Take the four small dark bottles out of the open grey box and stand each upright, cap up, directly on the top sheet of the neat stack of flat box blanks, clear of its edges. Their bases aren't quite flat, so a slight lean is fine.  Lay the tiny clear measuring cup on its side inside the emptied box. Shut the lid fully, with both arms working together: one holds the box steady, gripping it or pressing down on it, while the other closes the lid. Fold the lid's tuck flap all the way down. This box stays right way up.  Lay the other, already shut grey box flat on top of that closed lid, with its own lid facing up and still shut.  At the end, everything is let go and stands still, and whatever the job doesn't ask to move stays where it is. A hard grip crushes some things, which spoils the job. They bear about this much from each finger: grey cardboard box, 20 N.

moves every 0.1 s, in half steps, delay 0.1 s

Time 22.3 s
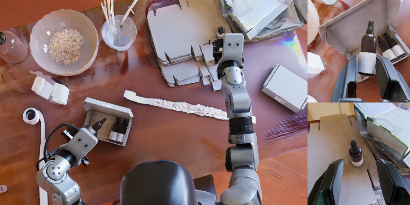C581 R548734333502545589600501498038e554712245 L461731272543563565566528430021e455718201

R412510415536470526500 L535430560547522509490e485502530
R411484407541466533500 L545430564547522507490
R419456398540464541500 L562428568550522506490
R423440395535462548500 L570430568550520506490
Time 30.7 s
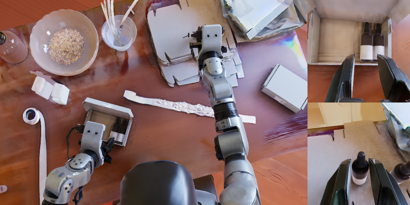C581 R536736344496543590600501504020e547705257 L469748265529580552595483472028e440709204

R507510497 L507500497
R505508497
R505508497
R505508497
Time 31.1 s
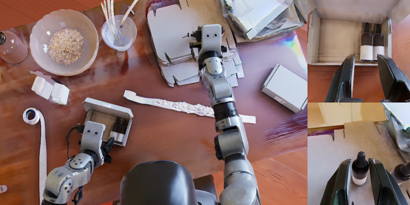C581 R535736344496543590600500505020e547705257 L470748265531580552594482472028e439709204

R505506497
R505506497
R505506497
R504506499
R505506497
R502500498 L505514509
R500492500 L511528518500502500500
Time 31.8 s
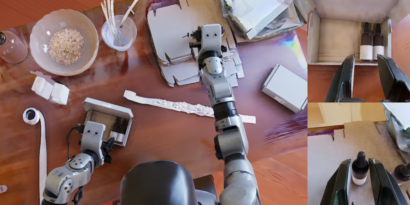C581 R535736344496544590600499505020e547705257 L470748265531580551594481472028e440709204

R500494500 L510534524
R500494500 L509532522
R500494502502502502520 L504526515
R500496502502500502520 L498520510
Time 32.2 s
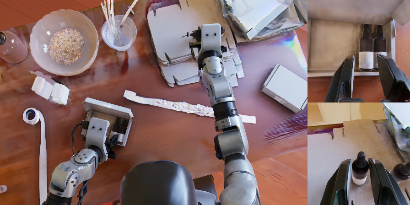C581 R536737344497546589600498504022e547705257 L472753267532580551594481471028e441711207

R497492504504500503513 L495514509
R495478509508500503500 L492512511
R496478510508500503500 L493514509503502505500
R497482508506500503500 L493514509503502507500
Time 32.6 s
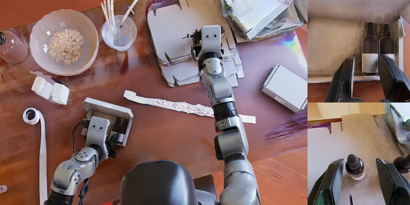C581 R536738343498547588600498503038e547706256 L471756268532580551594481471028e441711207

R499478482 L495510507503502507500
R501470458 L495504505
R500462445 L497502504502500502482
R496460449 L498500502500500502482
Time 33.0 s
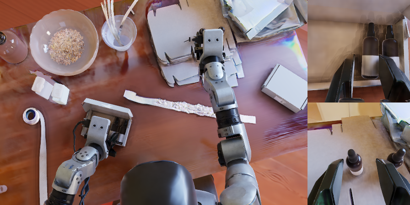C581 R537735339498546589600499503038e549708253 L471758269531580551594482471024e441711207

R497472469 L498500502500500502490
R498486486 L498500502500500502491
R503498496 L498500502502500500491
R503504496
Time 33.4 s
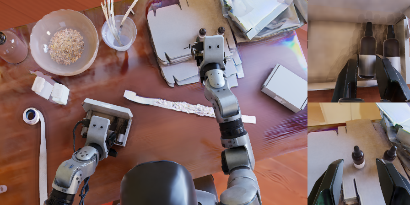C581 R536730334497544590600499504038e552711249 L471758269531580551594483470020e441711208

R505506497
R505506497
R502504498
hold
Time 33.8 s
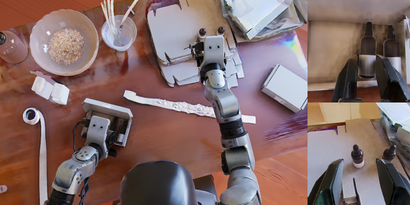C581 R536730334497545589600499503038e552711248 L471758269531580552594483470020e441711207

hold
hold
hold
L500480500
L500460500
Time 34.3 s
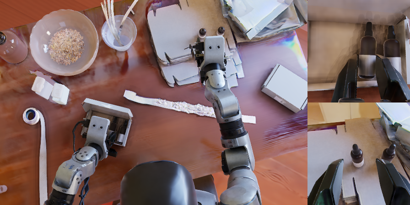C581 R536731334497545589600499503038e552711248 L470758269529580552594484471020e441711207

L505440493
L502434486
L496428475505510491490
L493422467513514484490
